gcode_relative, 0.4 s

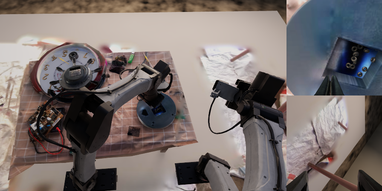R 273 -380 174, 66 -33 -67, 61 -29 74, 58. L 306 -49 53, 6 -9 -99, -75 -66 1, 4. Camera 0 -1 702, 47 -1 -88, -7 -100 -2

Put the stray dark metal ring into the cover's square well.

T1 G91 G1 X0.0 Y0.0 Z0.0 A0.0 B0.0 C0.0 S58.0
T2 G91 G1 X-2.7 Y-11.3 Z-2.9 A0.0 B0.0 C0.0 S0.0
